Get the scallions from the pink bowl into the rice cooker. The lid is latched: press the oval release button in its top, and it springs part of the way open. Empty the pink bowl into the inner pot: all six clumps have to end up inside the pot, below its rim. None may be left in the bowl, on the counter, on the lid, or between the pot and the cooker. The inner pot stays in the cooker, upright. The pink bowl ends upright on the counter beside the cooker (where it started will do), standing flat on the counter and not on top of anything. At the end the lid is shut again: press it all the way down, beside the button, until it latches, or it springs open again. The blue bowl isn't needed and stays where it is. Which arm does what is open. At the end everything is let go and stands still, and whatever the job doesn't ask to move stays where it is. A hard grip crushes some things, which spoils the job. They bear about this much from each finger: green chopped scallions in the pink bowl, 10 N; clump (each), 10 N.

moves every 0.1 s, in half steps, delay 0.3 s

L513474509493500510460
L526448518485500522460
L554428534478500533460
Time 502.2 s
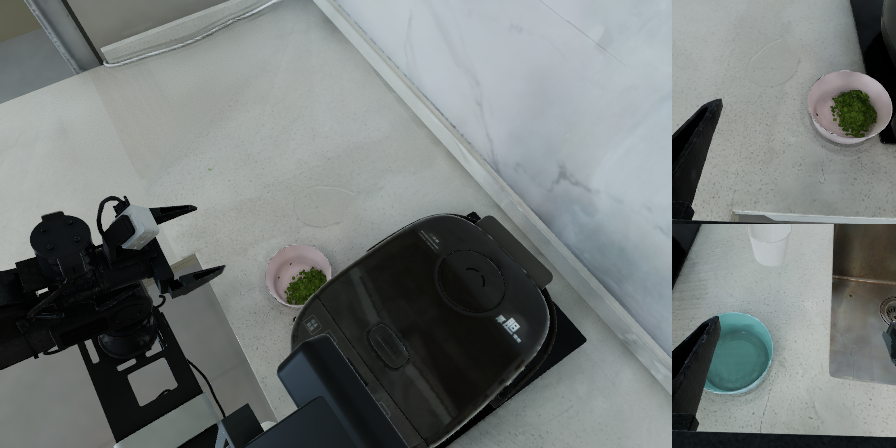C562 R543644178574542553559497419101 L452642315580535550551505414101

L574424548474500538460
L602442545471508539460
L620458533470516538460
L638480482471532531476
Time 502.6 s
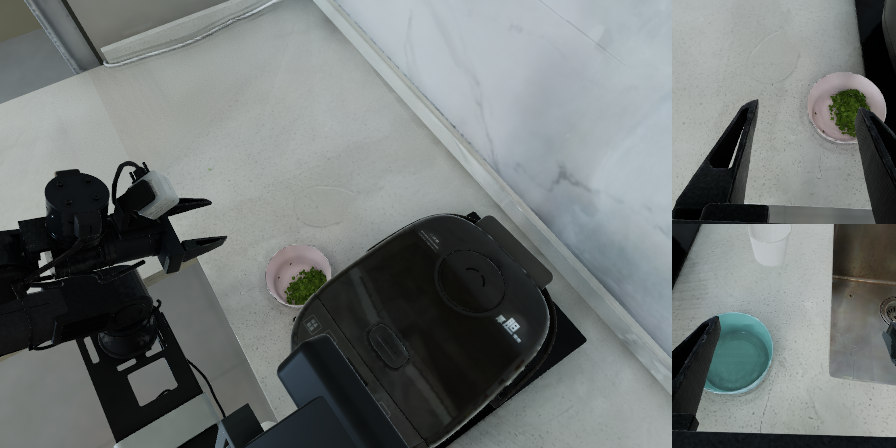C562 R543644178574542553559497419101 L459633320572552545551504414048

L634490463479530524493
L624496417485538519500
L609496403492534516500
L591492380495536511500
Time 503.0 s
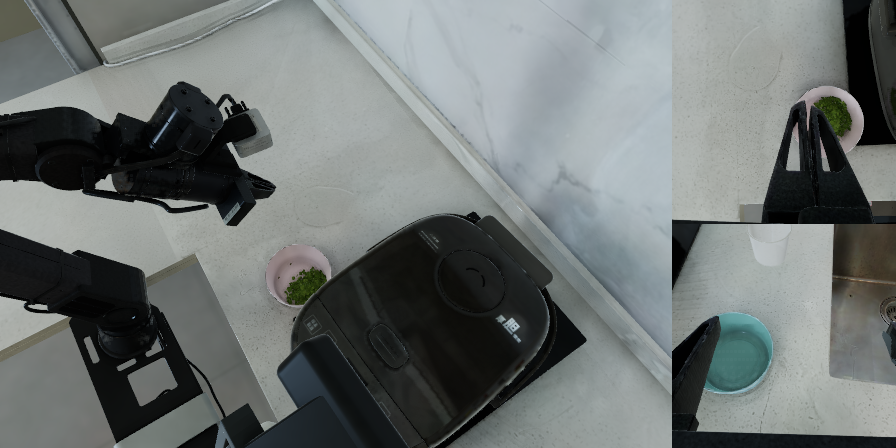C562 R543644178574542553559497419101 L481625323561575527541500409000

L576490373498534506500
L556486367499534502500
L541484364500532500500
L525484389501524498500
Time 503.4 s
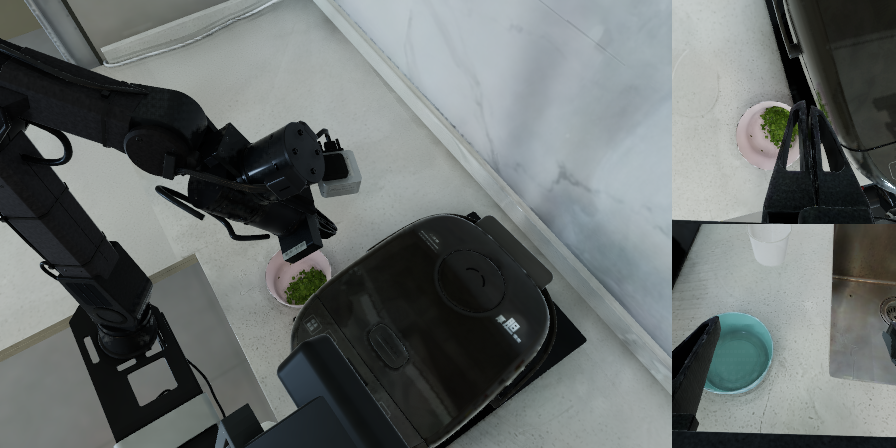C562 R543644178574542553559497419101 L500624305557581511522498402000

L513486412501518498500
L504494455501510498500
L502496479
L501500496
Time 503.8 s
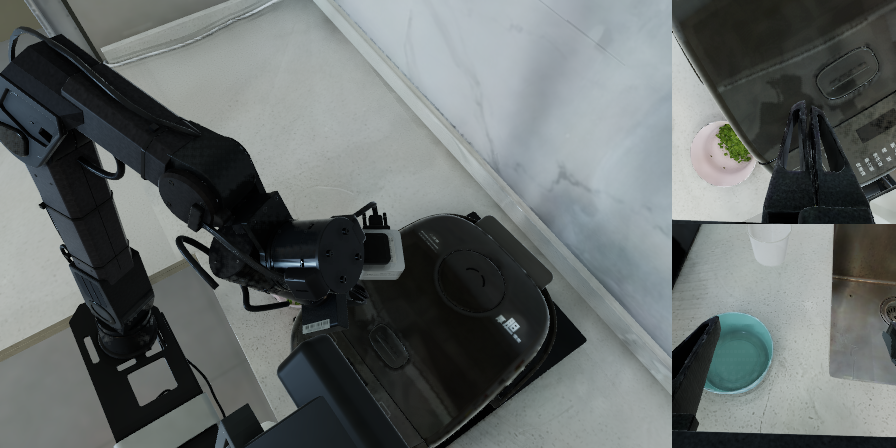C562 R543644178574542553559497419101 L508622283558581502504499400000

hold
hold
hold
hold
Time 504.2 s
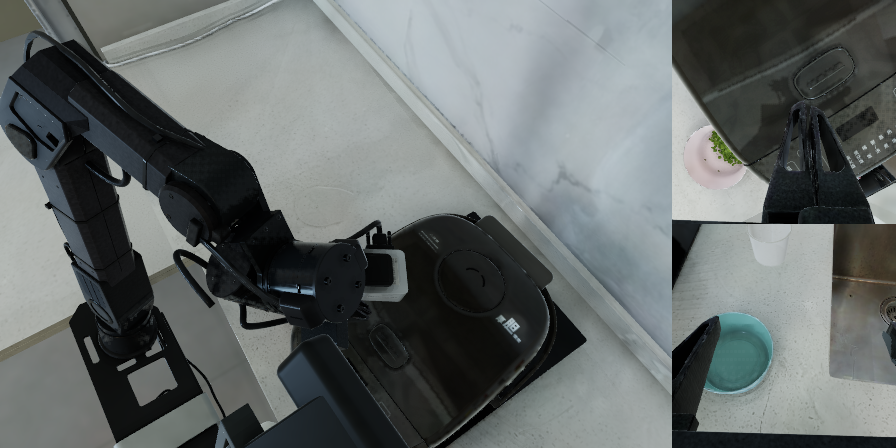C562 R543644178574542553559497419101 L508621280559581501501500400000

L518522483499502504500
L536546471499502509500
L500500500500500500500
L500500500500500500500
L496496492
L497492501
L496494502
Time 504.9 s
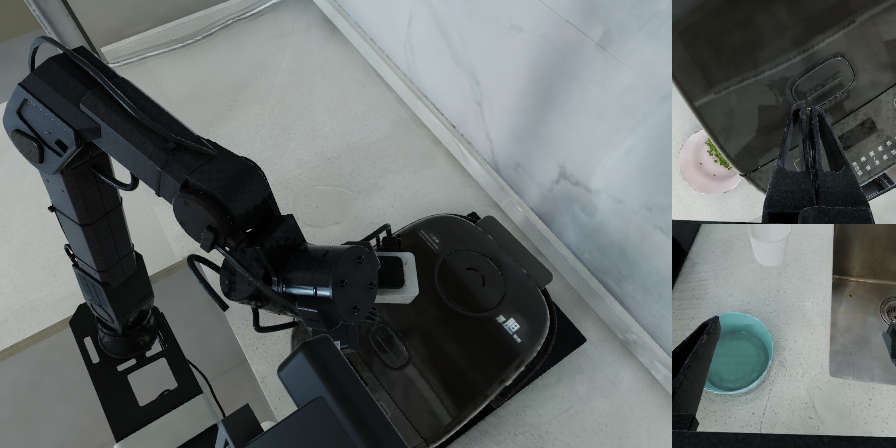C562 R543644178574542553559497419101 L510622279558581500502499400000

L499494502
hold
hold
hold
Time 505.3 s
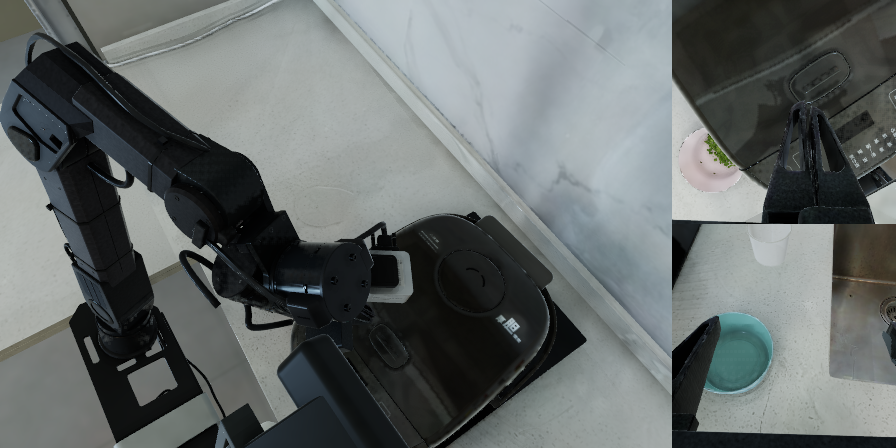C562 R543644178574542553559497419101 L509621279559581499501498400000

hold
L506520494502512501500
L514542490502524501500
L519560489502528504500
L522566489503528507500
L526558484503518507500
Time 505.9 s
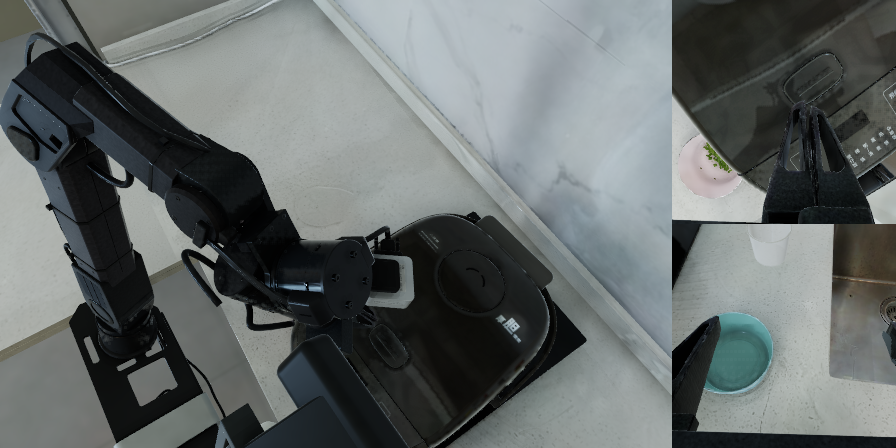C562 R543644178574542553559497419101 L510622277559581495494498400000

L524552482504510508500
L513540487502506504500
L505534496
L499530502
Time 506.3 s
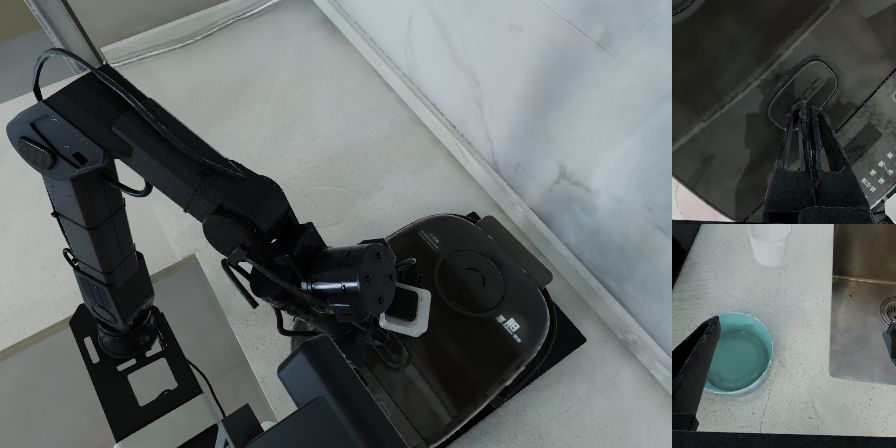C562 R543644178574542553559497419101 L515632274555582486477499403000

L499528502
L499520502
L499512502
L482486502501498498500
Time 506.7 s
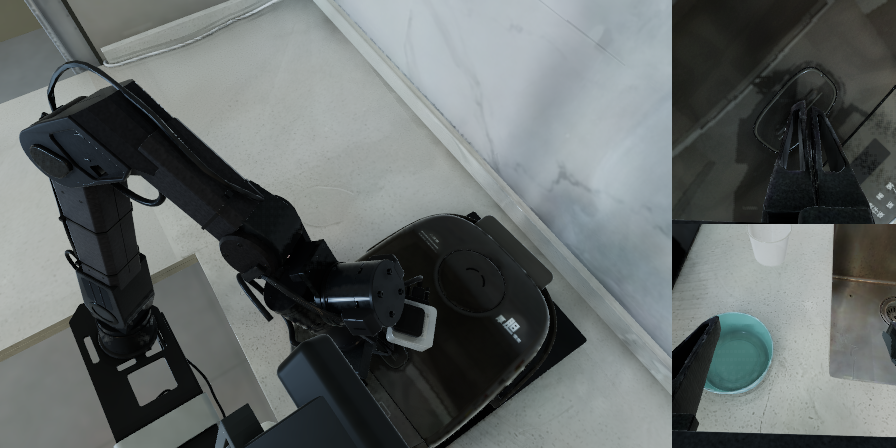C562 R543644178574542553559497419101 L516638273554583485476499403000

L466458504501498496500
L421456502499502494500
L390464503497504491500
L393484505498506496500
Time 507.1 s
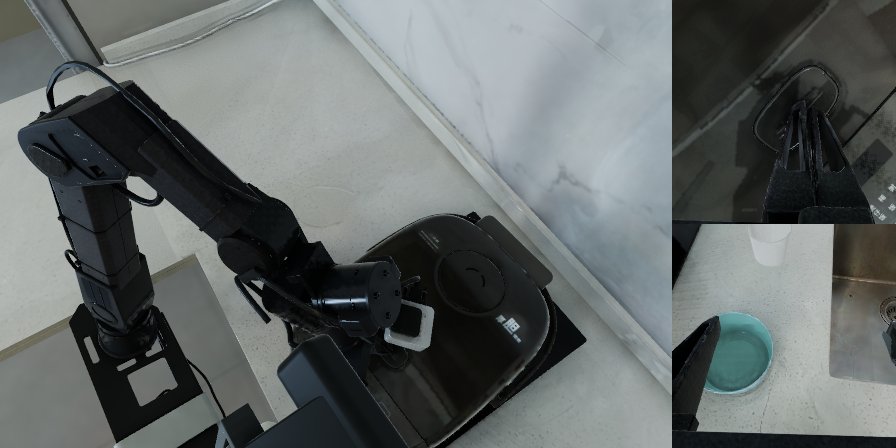C562 R543644178574542553559497419101 L514637273555582486476499403000

L416494503499508497500
L458500501
L481504499
L497504501
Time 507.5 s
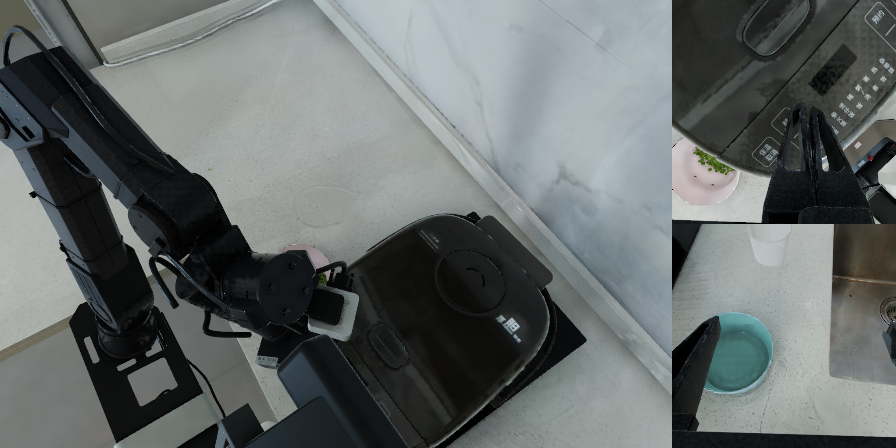C562 R543644178574542553559497419101 L497630274559579484475499403000

L499506502
L499506502
L499504502
hold
hold
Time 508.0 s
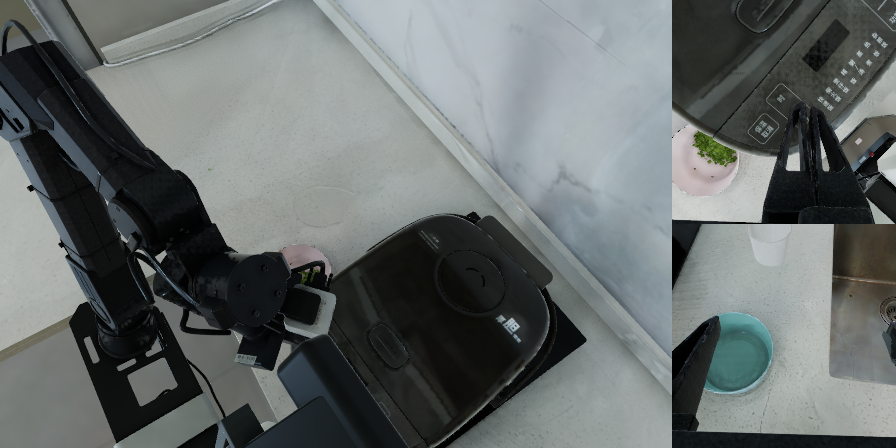C562 R543644178574542553559497419101 L493630274559579483473499404000

L490502529498496499534
L478504560495492497534
L465502595493486493524
L461502611492484490506
L466508600494486491500
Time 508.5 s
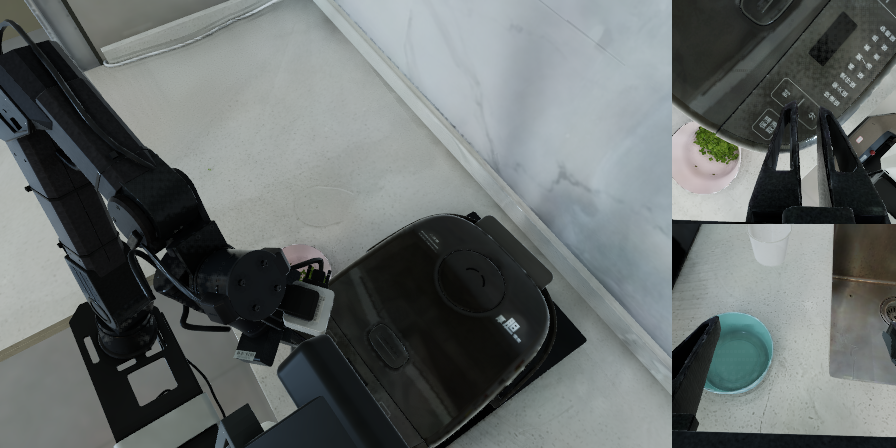C562 R543644178574542553559497419101 L492631277559579483474499403019

L473512586494486494500
L481518571495488497500
L485520569497488498500
L486528568497490498500
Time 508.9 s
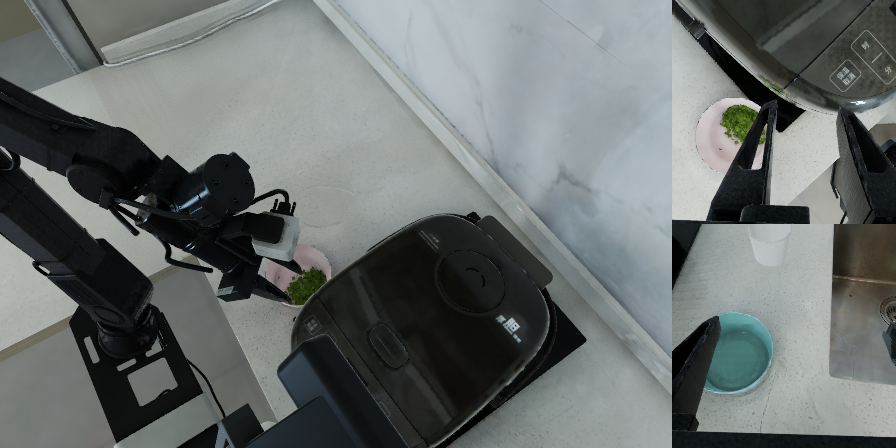C562 R543644178574542553559497419101 L485632294565574481478494403034

L485534569496490499500
L487558580492492502500
L488576589486496503500
L492602591482498505500
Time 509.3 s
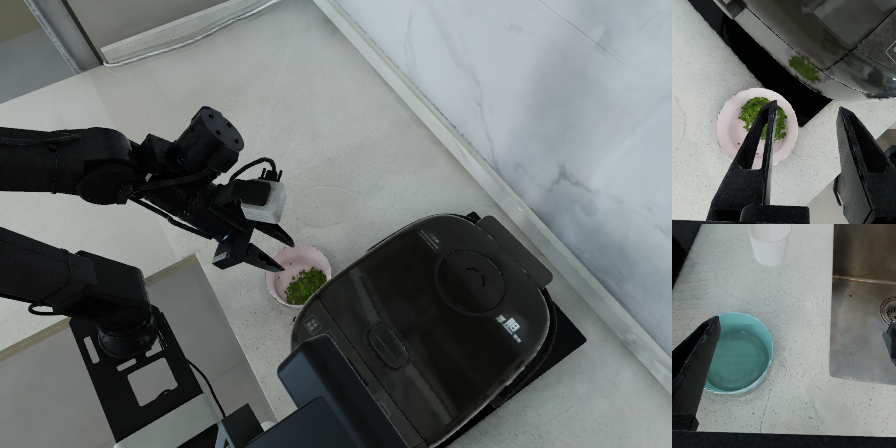C562 R543644178574542553559497419101 L483635305568570479479491403034

L497616587481500504500
L497598565481502504500
L497574547485502504500
L502534526493502500500
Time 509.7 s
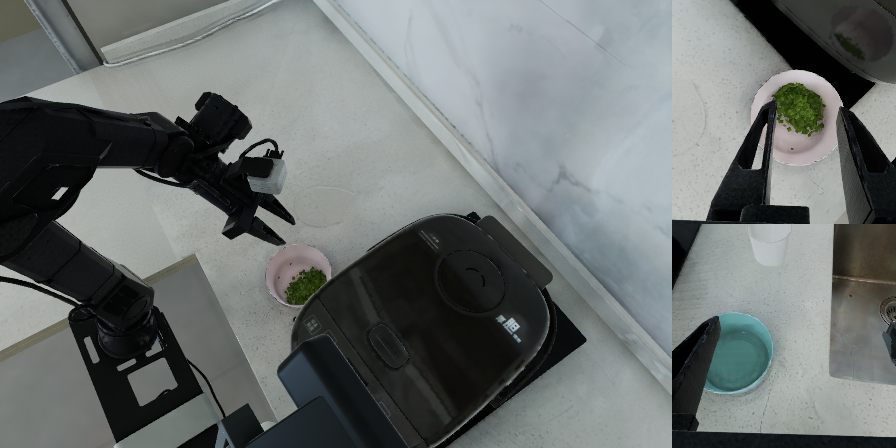C562 R543644178574542553559497419101 L482650321569568473476485404034

L502510511
L501498506
L502498504
hold
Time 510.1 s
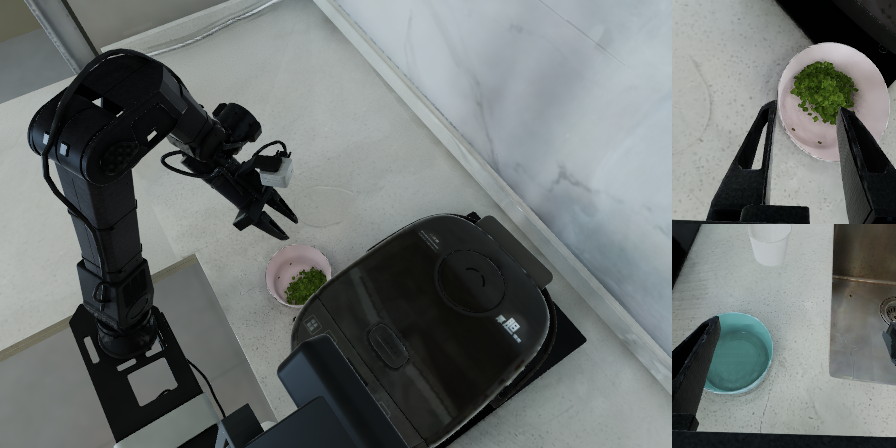C562 R543644178574542553559497419101 L481662328567566466475476406034

hold
L503472492504498501466
L504446483509496501466
L507406471518496502481
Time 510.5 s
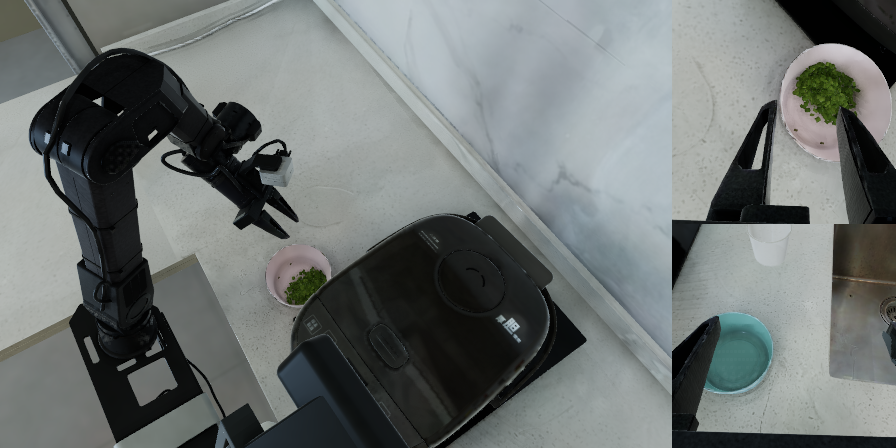C562 R543644178574542553559497419101 L481662329567566466475477406034

L509384462519494503500
L519380450522496500500
L526390440521498502500
L532418435516502501500
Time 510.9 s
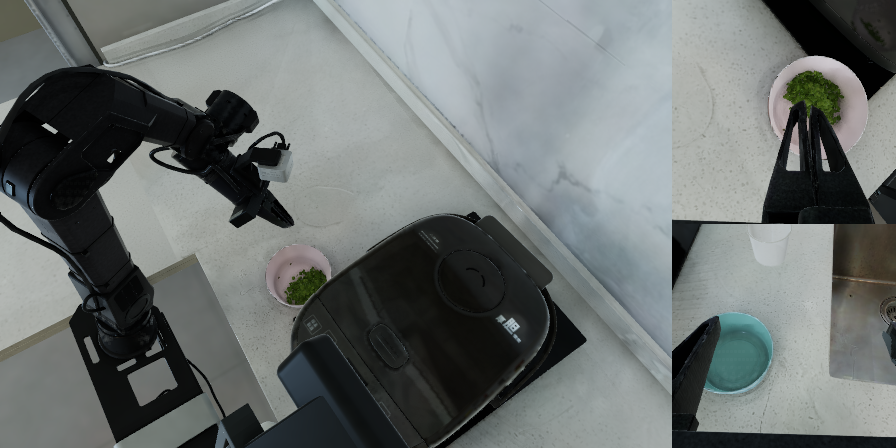C562 R543644178574542553559497419101 L482651325566570472480481404000

L538440434513506499500
L540468430509508501500
L544478428507510500500
L553490418504512501500
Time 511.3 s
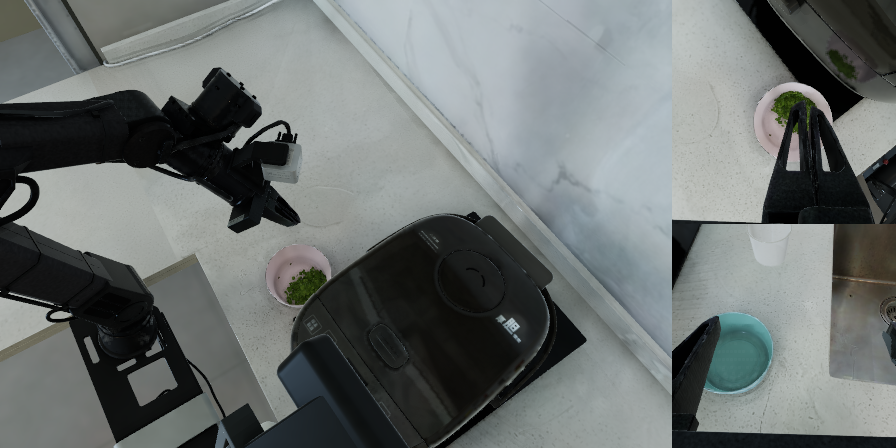C562 R543644178574542553559497419101 L486633315564575485486492401000

L563502407502512504500
L570512393503514507500
L576512385504514508500
L573512392504512508500
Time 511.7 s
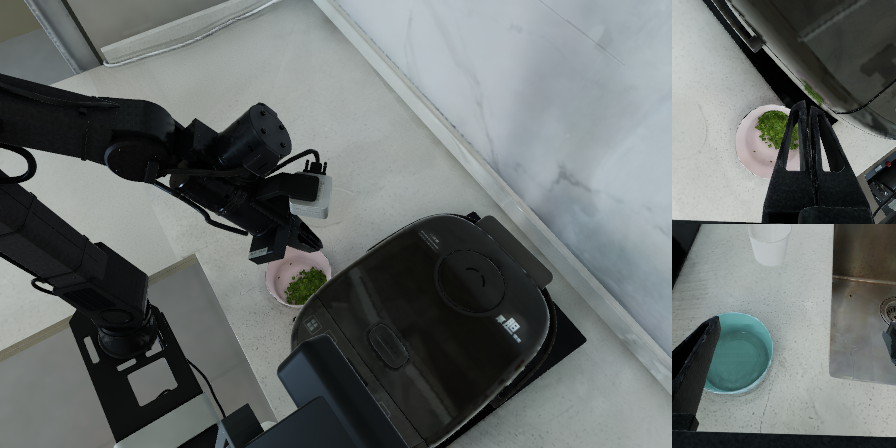C562 R543644178574542553559497419101 L495629303562578488484498401000

L569514402503510509500
L553512425502508508500
L544510443503506507500
L522504471
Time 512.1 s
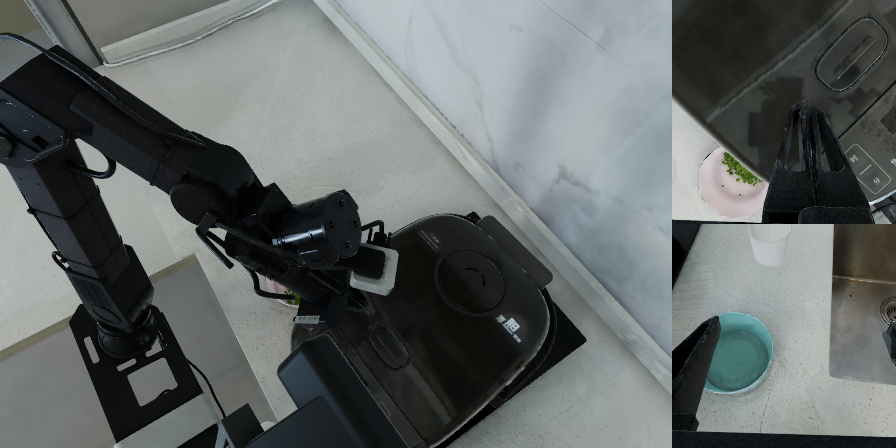C562 R543644178574542553559497419101 L509631283557581487478499402000

L509500487
hold
hold
hold
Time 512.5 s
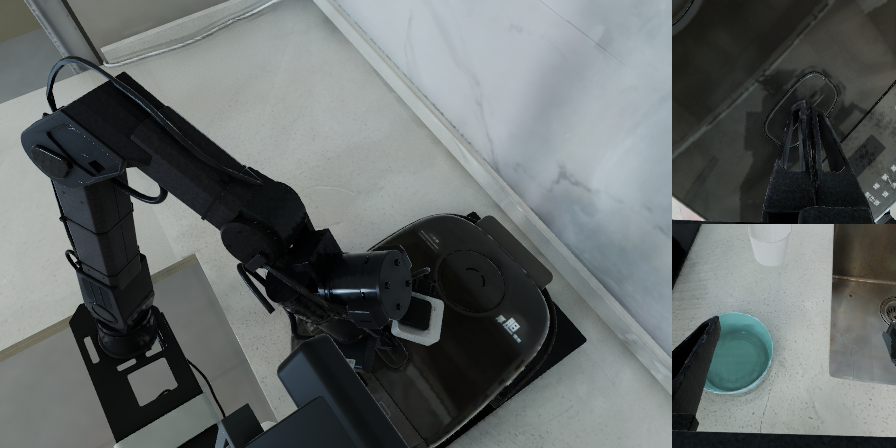C562 R543644178574542553559497419101 L517633274553583486475500403000

L503512502
L504526505
L501534506
L498534503
L499530502
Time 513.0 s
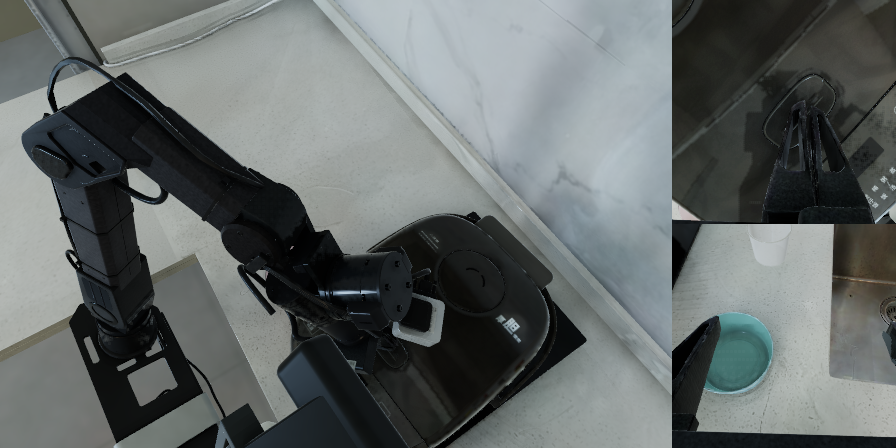C562 R543644178574542553559497419101 L517634274554583486475500403000

L500530500
L499522502
L494518501
L478488500500498500500
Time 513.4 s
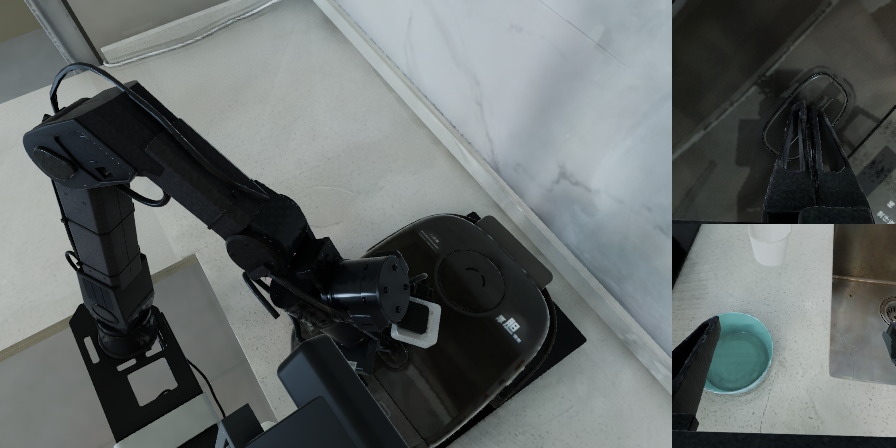C562 R543644178574542553559497419101 L518638274555582486476500403000

L463460497499498497500
L415458498499502494500
L379470500499506494500
L377498496501512503500
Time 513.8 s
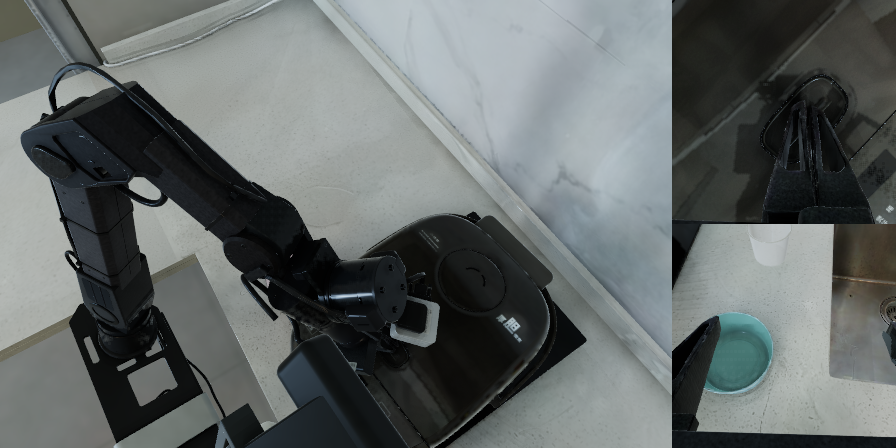C562 R543644178574542553559497419101 L516637274557581486477499403000

L411502500502508501500
L457500500
L481500499
L496502499
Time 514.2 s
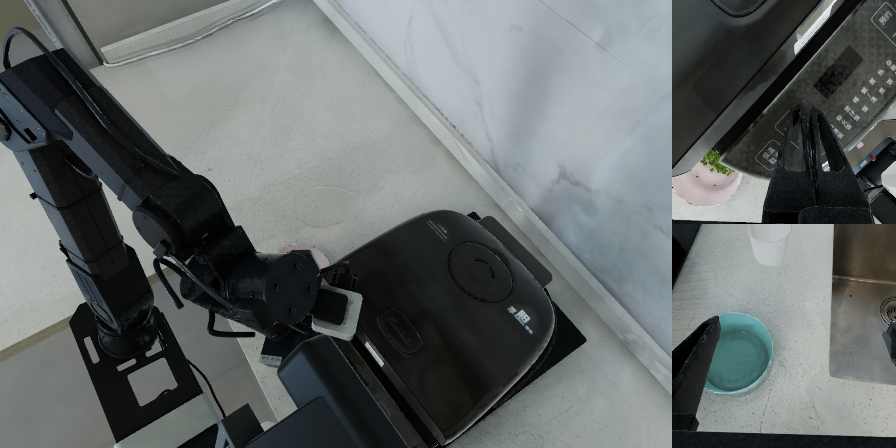C562 R543644178574542553559497419101 L498631274559579485476500403000

hold
hold
hold
hold
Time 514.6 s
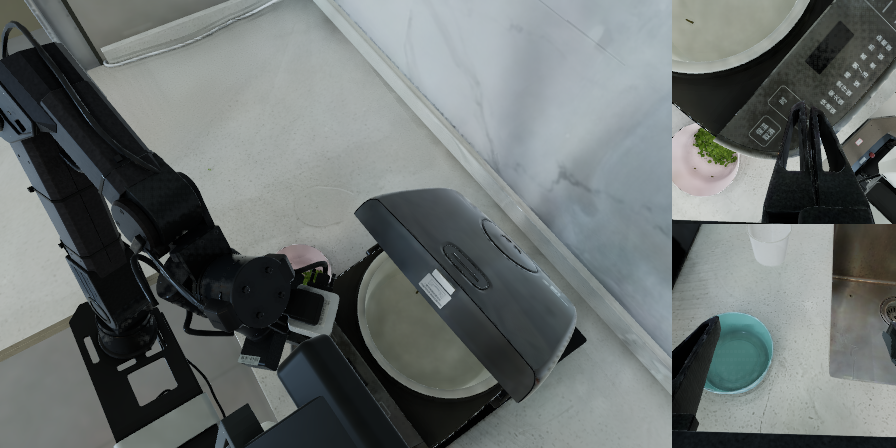C562 R543644178574542553559497419101 L494630274559579484474499403000

hold
hold
hold
hold
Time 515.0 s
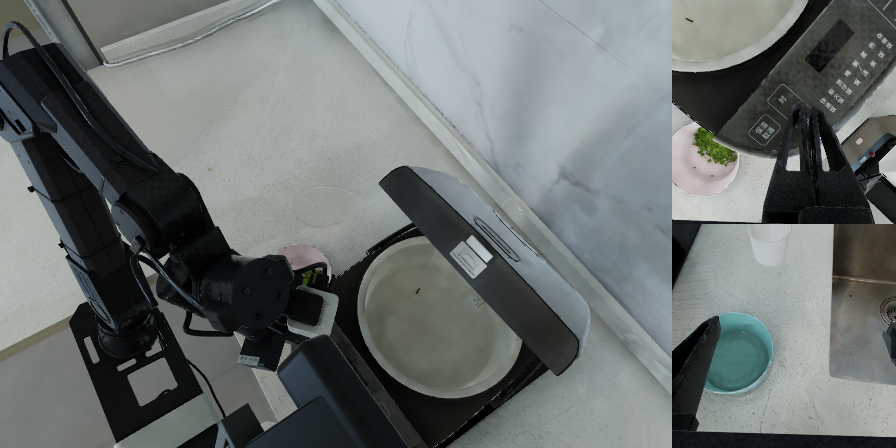C562 R543644178574542553559497419101 L494631274559579484474500403000

hold
hold
hold
L491500528498498499534
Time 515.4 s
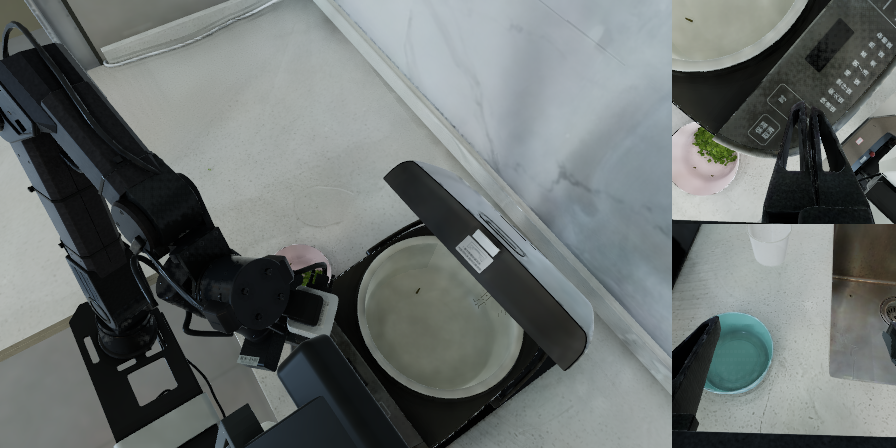C562 R543644178574542553559497419101 L494631274559579484474500403000

L481502553495496497534
L472498587493490493524
L467500603492486490506
L470504598494484491500
L474508584496486492500
L482512570496490495500
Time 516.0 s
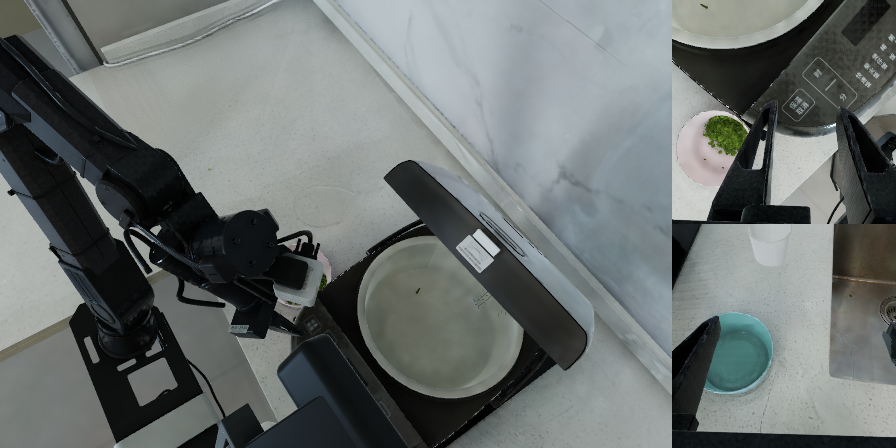C562 R543644178574542553559497419101 L489631284561577482475497403033

L484516566497488498500
L488518564497490498500
L489522563497490498500
L488534567497490498500
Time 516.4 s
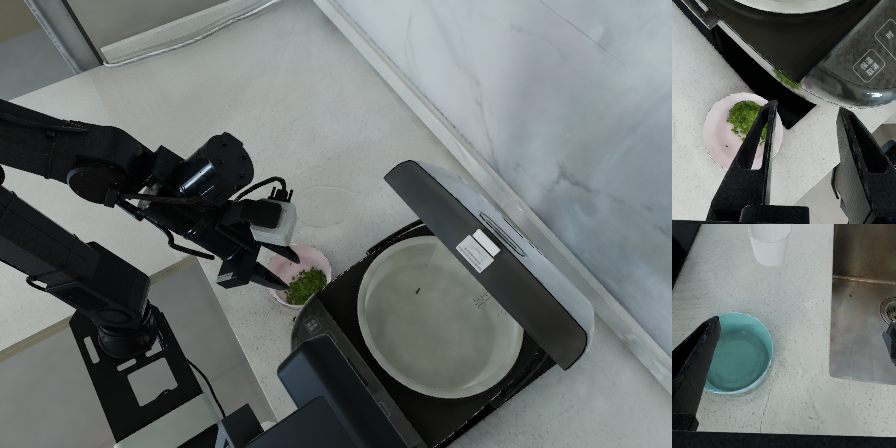C562 R543644178574542553559497419101 L485633298565573480479492403034

L489546570493494500500
L490568583489496502500
L492586591486498503500
L495600586483500503500
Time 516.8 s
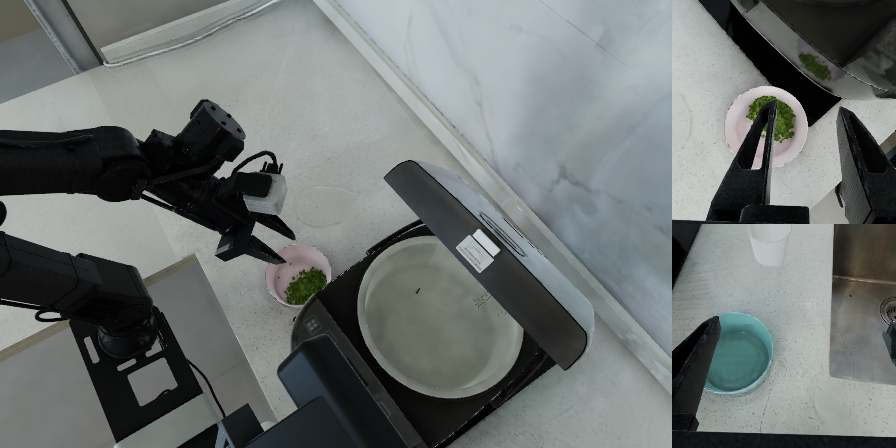C562 R543644178574542553559497419101 L483637309569570479479490403034

L499602579482502502500
L500580560486502503500
L502560547490502500500
L504526527
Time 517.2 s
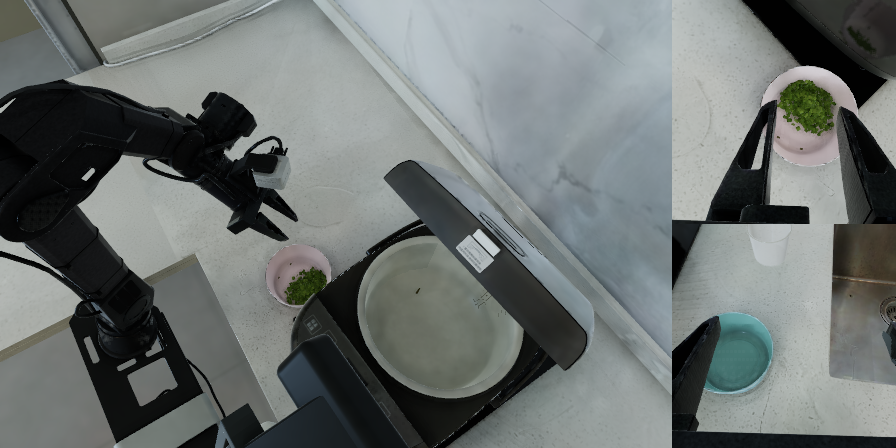C562 R543644178574542553559497419101 L482653324568567471476483404034

L501510513
L501498506
L501496506
L501496506
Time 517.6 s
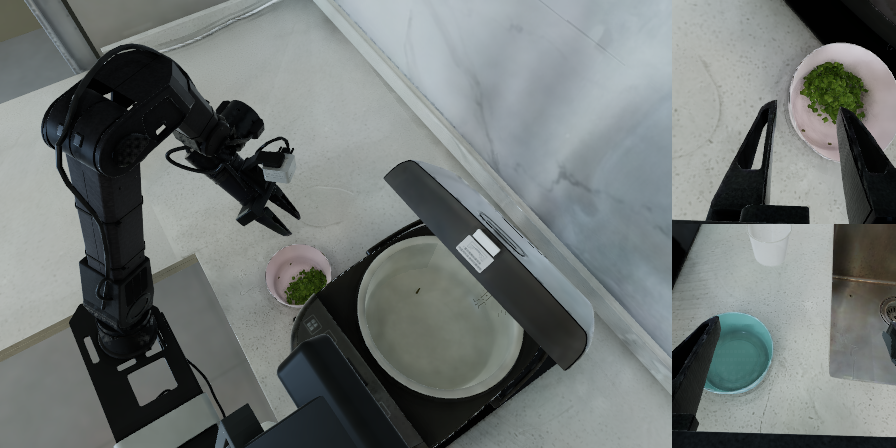C562 R543644178574542553559497419101 L482664331567566465475475406034

L501496506
hold
hold
hold
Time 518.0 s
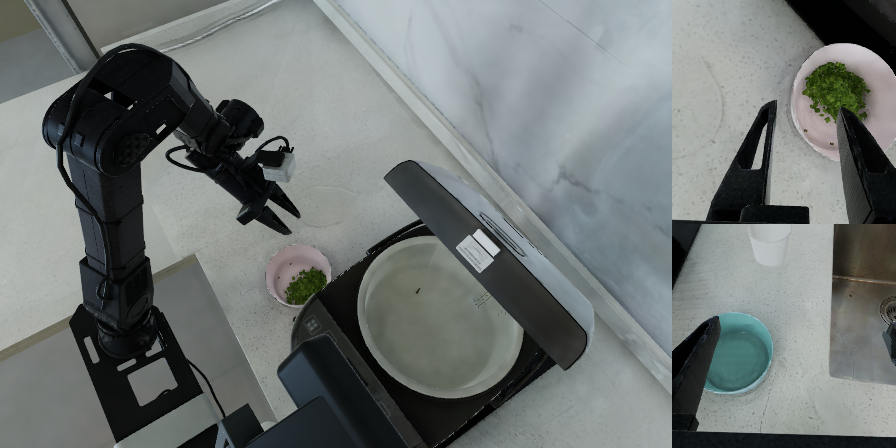C562 R543644178574542553559497419101 L482663331567566466475476406034

hold
L510526492
L522554486
L523574472
L521580469
L515570471
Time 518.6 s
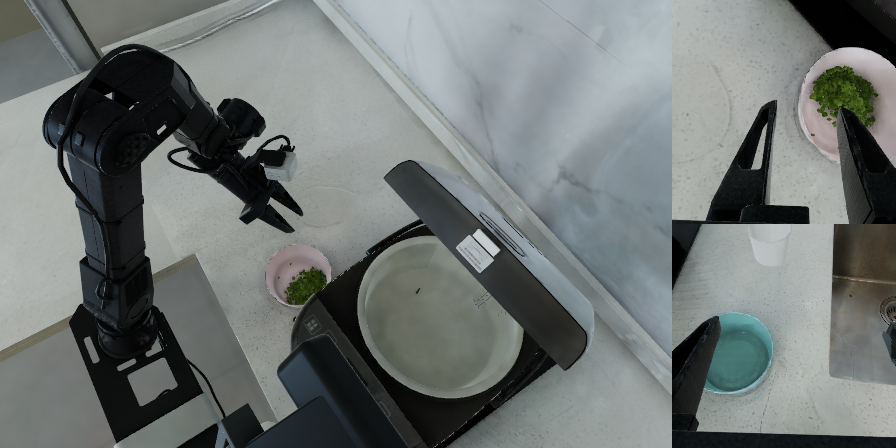C562 R543644178574542553559497419101 L484665332568565468476479405034

L510562475
L503538485498500503466
L500516490498500503466
L499504494499500502481
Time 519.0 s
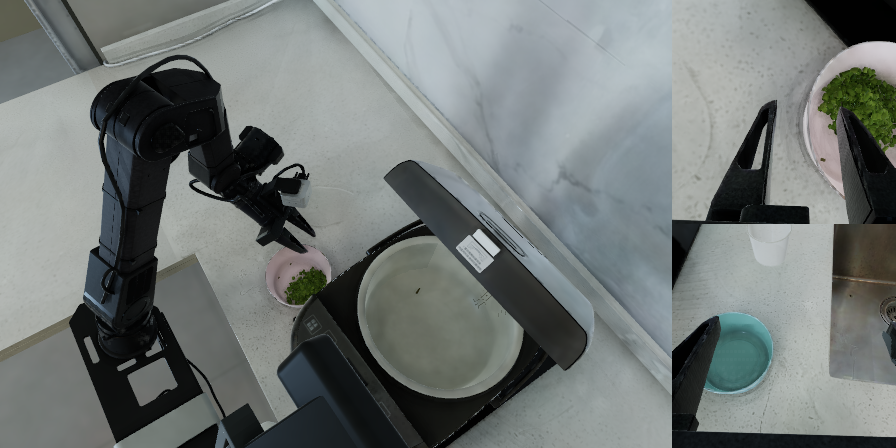C562 R543644178574542553559497419101 L488678328568565467475479406034

hold
hold
hold
L495472504
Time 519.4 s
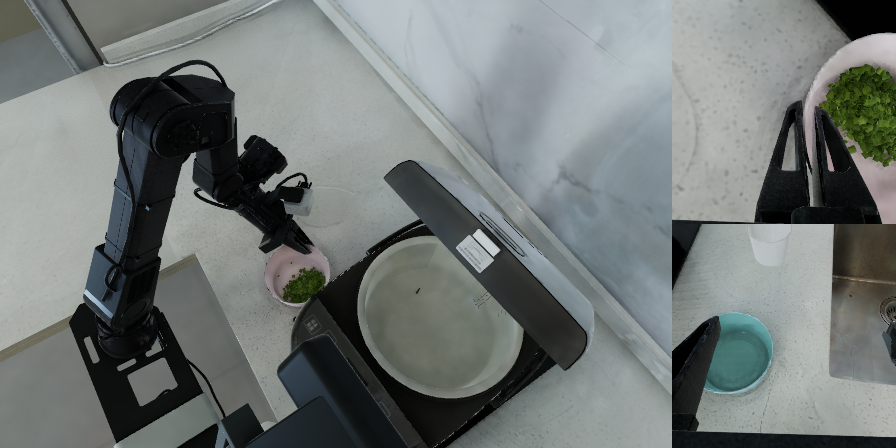C562 R543644178574542553559497419101 L488682327568566466475477406004

L492442509
L493422522
L494424527
L497456519
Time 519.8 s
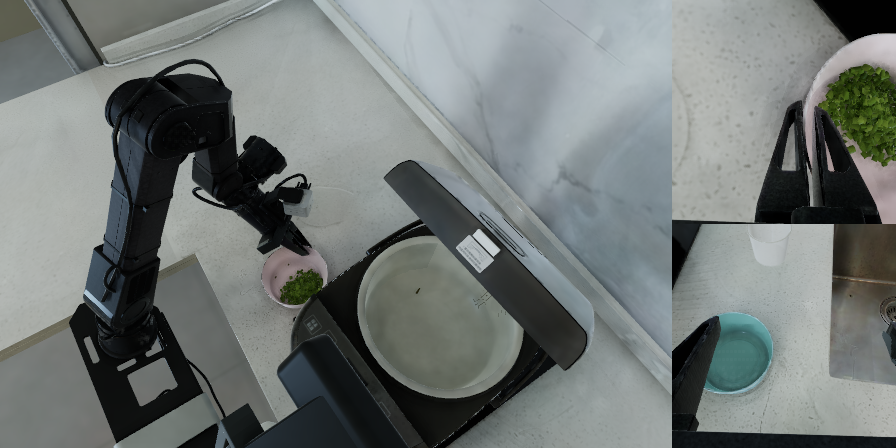C562 R543644178574542553559497419101 L487680326566567465475475406004

L500482510
L501496503
hold
hold
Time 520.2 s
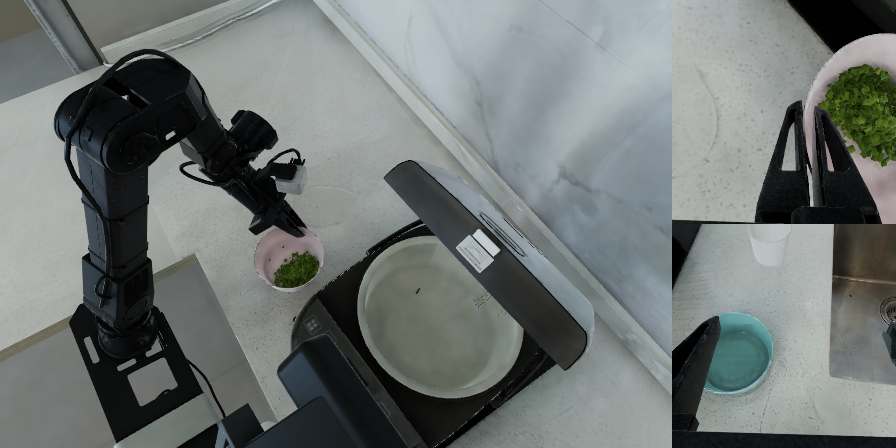C562 R543644178574542553559497419101 L486669330567566466475477406004

L499466504501496496497
L500436507502490494497
L501394513506484487497
L500370514507482486497
L502358511508480484497
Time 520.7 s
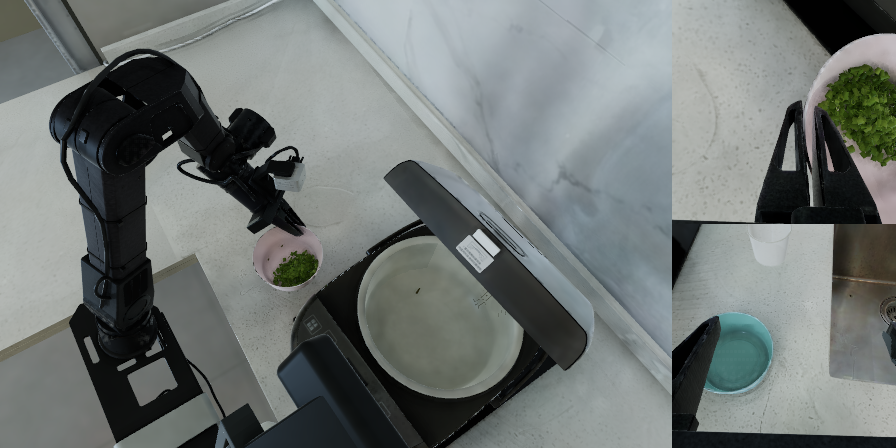C562 R543644178574542553559497419101 L486665330568566467477476406004

L507358507508478484497
L519384489511480481497
L532410474513482477497
L543444451513486477497
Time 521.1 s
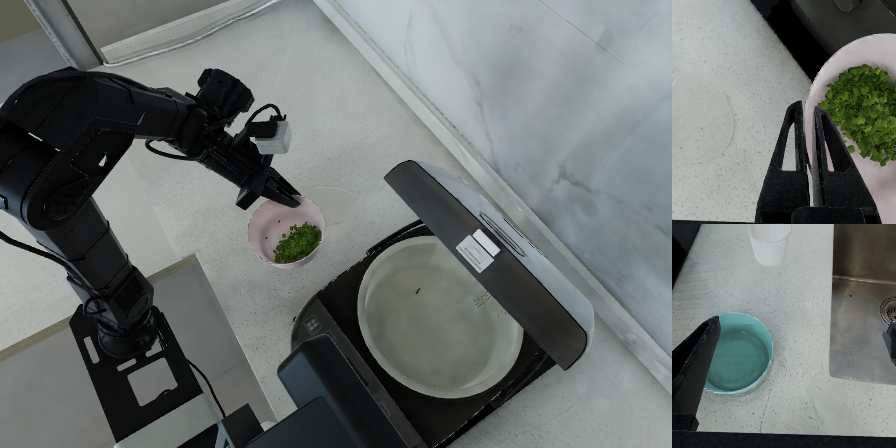C562 R543644178574542553559497419101 L486642332577560478488479403004

L549464439513490477497
L550480430510496478497
L550490430507498478497
L552496431507498478497
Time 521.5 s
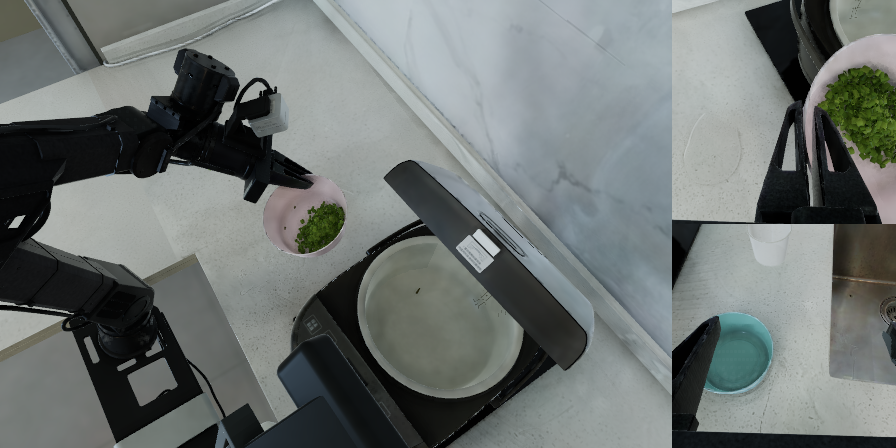C562 R543644178574542553559497419101 L493626328586550496503487401004

L553496429509498480497
L565498428520500482497
L574498430533500484497
L583498435545502487497
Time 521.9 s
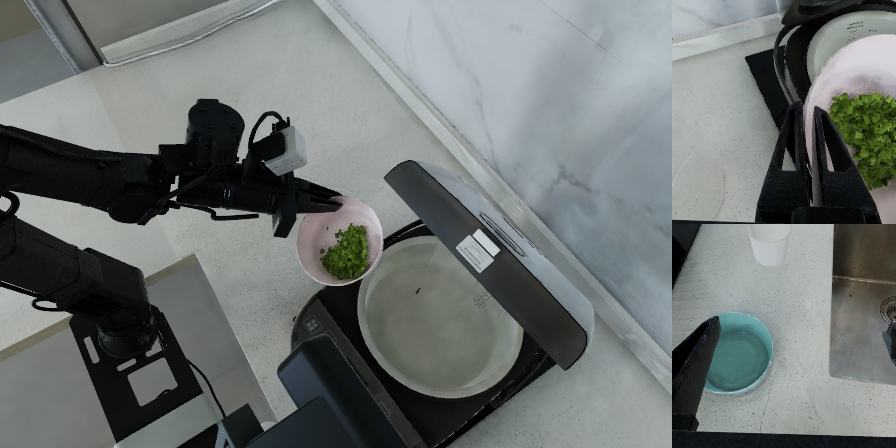C562 R543644178574542553559497419101 L503623317593537507509496400004

L583498442553504493497
L571498452557504498497
L561492459556506499497
L544492464555508504497
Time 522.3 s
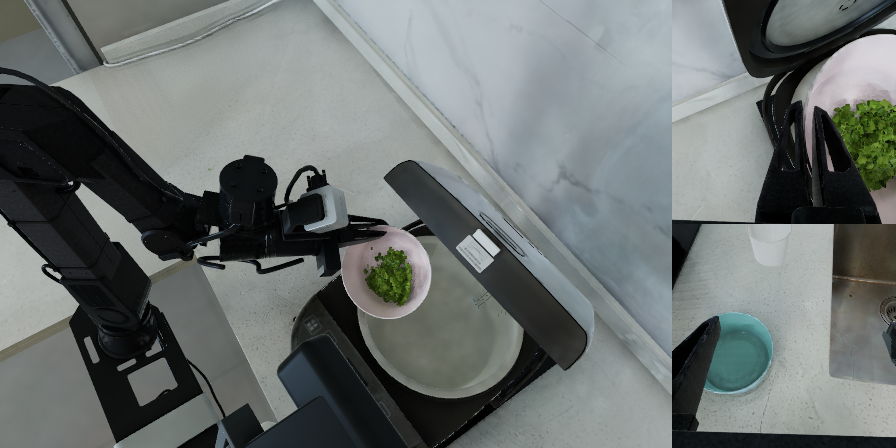C562 R543644178574542553559497419101 L517622307596524517512523403004

L533490469555508508497
L523490470554510510497
L519492469554512513497
L517496468555512515497
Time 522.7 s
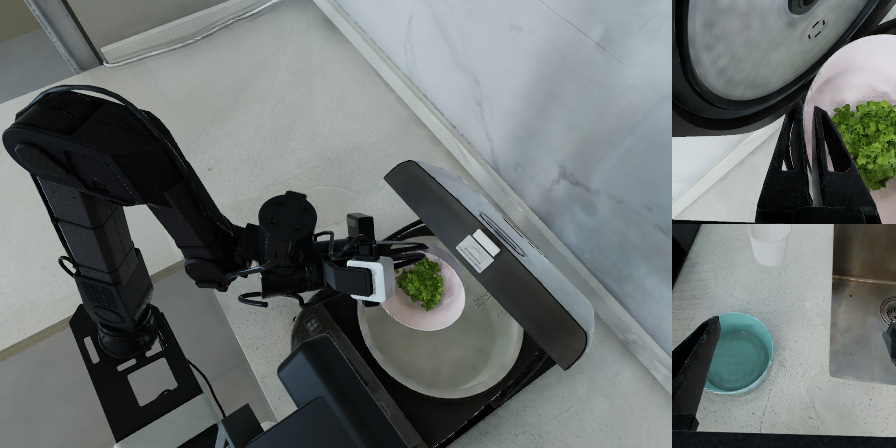C562 R543644178574542553559497419101 L528622300596519522505563422004

L516496465555512515497
L516496462553512514497
L512498460553512514497
L509500458556512514497
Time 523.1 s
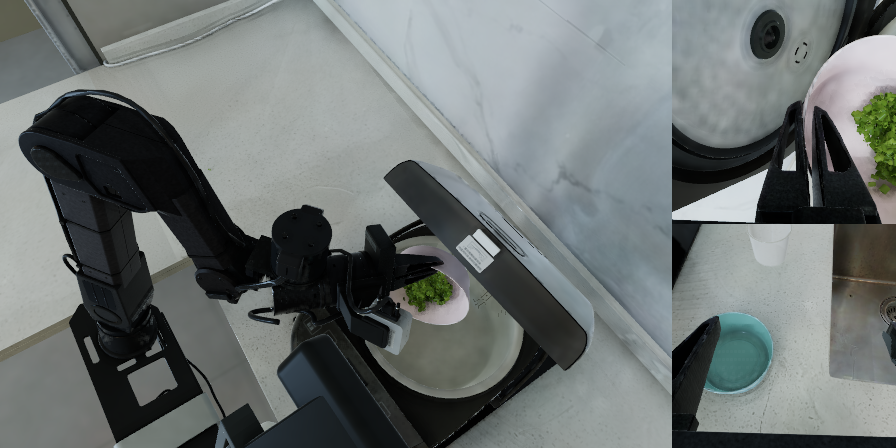C562 R543644178574542553559497419101 L531620294596520522492589455004

L505500457556512514497
L499500458554514513497
L496498459553514511497
L496498466540510508497
